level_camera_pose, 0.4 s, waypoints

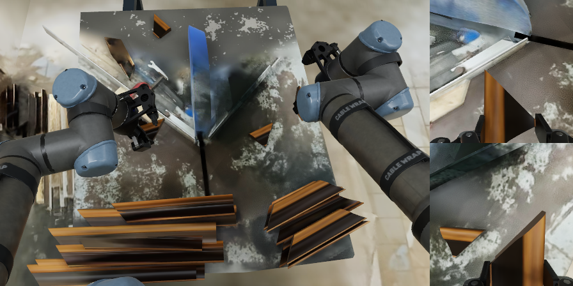R 293 836 446, -24 97 -1, 83 20 52, 55. L -143 835 352, 29 95 11, 36 0 -93, 55. Camera 939, 5 93 37, 100 -5 0
R573709361476597499583520552055 L464709338529595511536500407055

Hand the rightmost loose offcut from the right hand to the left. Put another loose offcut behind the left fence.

R553689356429570509570567525015 L445688366525595519559501419014
